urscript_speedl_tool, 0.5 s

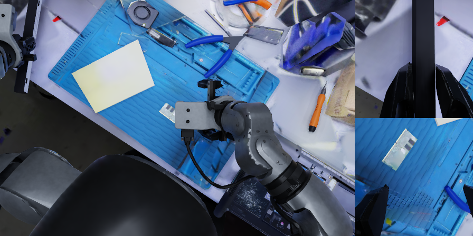R 47 667 131, -38 87 32, 1 -34 94, 79. L -330 698 282, 4 80 59, 100 0 -7, 22. Camera 752, 0 99 16, 100 0 0

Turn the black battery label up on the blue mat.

speedl(in_tool([-0.001, 0.001, 0.001, 0.00, -0.01, -0.01]), a=5) # right
rq_move(0) # right
speedl(in_tool([0.000, 0.000, -0.002, 0.00, 0.00, 0.00]), a=5) # left
rq_move(255) # left
